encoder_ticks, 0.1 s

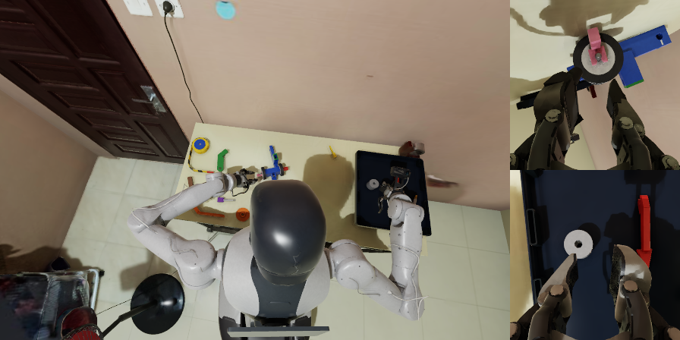R joints 52 42 -34 -121 -30 11 60, 335 -566 158, 66 -24 -71, -28 -96 6, 33. L joints 29 -34 -11 -112 -128 16 24, 409 73 79, 36 -65 -67, 93 19 32, 24. Camera 26 56 1227, 34 1 -94, -1 -100 -1
2634,2526,1665,666,1708,2172,2732,33,2380,1666,1925,770,592,2230,2317,24

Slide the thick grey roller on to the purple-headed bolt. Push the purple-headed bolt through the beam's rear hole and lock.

2675,2526,1636,662,1713,2177,2749,33,2380,1666,1925,770,592,2230,2317,24
